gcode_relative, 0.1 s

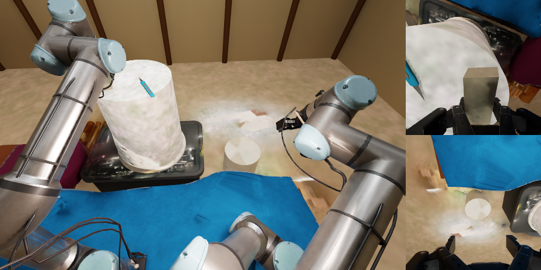R 379 -369 437, 50 0 -87, 2 100 0, 88. L 604 345 542, 43 16 -89, -34 94 0, 49. Camera -107 -34 945, 68 -1 -73, -3 -100 -2

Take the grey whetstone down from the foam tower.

T2 G91 G1 X0.0 Y0.0 Z0.0 A0.0 B0.0 C0.0 S9.7
